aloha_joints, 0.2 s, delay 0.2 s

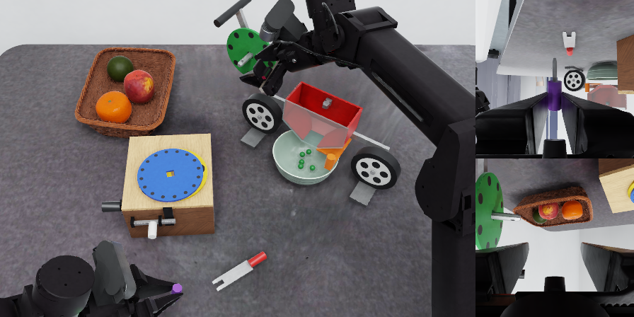R joints 19 119 116 -41 -31 -32, 492 -33 240, 38 70 -60, -89 44 -5, 61. L joints -55 28 5 -4 6 4, 124 90 107, 39 -80 -46, 90 44 -1, 14. Camera -138 0 753, 63 -1 -78, 0 -100 1
[-0.965, 0.488, 0.092, -0.068, 0.097, 0.070, 0.16, 0.328, 2.083, 2.030, -0.713, -0.538, -0.558, 0.69]

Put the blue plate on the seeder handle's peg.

[-0.965, 0.488, 0.092, -0.068, 0.097, 0.070, 0.00, 0.560, 2.165, 2.100, -0.814, -0.423, -0.557, 0.71]
